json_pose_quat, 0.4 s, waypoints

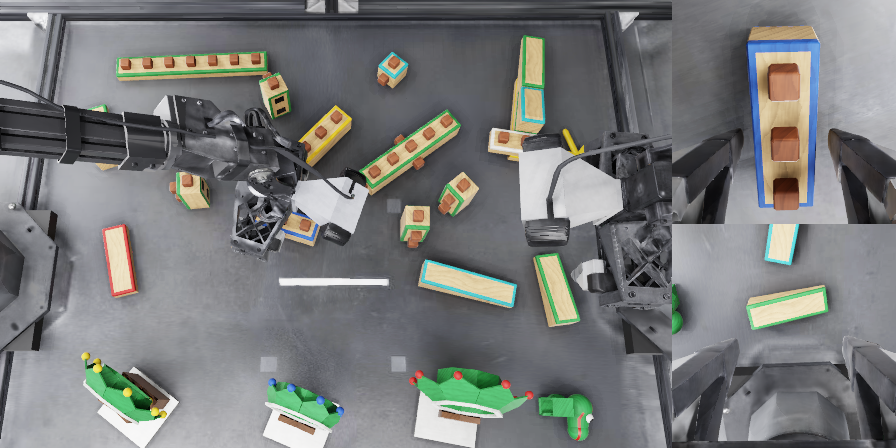R 0 -243 224, -1 11 -99, 100 -2 -1, 56. L 84 78 25, -2 0 -100, -95 31 2, 47. Camera -156 -1 806, 29 0 -96, 0 -100 0
{"right": {"position": [0.000, -0.243, 0.224], "rotation": [0.041, -0.715, -0.697, -0.034], "gripper": 0.056}, "left": {"position": [0.084, 0.078, 0.025], "rotation": [0.006, 0.586, -0.810, -0.007], "gripper": 0.047}}

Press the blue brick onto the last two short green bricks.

{"right": {"position": [0.000, -0.243, 0.225], "rotation": [0.042, -0.715, -0.697, -0.034], "gripper": 0.057}, "left": {"position": [0.085, 0.083, 0.021], "rotation": [0.005, 0.591, -0.807, -0.014], "gripper": 0.039}}
